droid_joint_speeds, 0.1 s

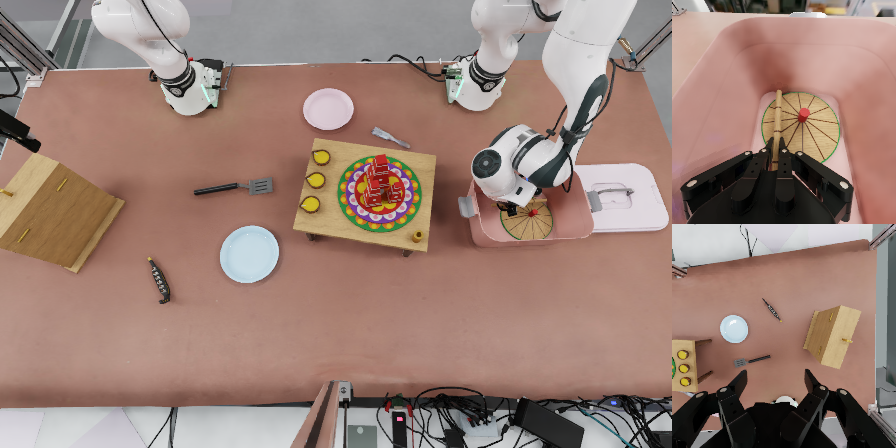R joints 1 -5 -8 -91 1 85 0, 515 -578 514, 0 3 -100, -12 -99 -3, 89. L joints 0 19 -7 -138 55 134 -150, 437 575 40, -6 57 -82, 100 9 0, 12. Camera 869 35 1046, -34 -2 -94, 0 100 -2

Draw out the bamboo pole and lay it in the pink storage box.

[0.00, 0.00, 0.00, 0.00, 0.00, 0.00, 0.00, 0.00, 0.02, 0.00, -0.01, 0.01, 0.01, 0.00, 0.00, 1.00]
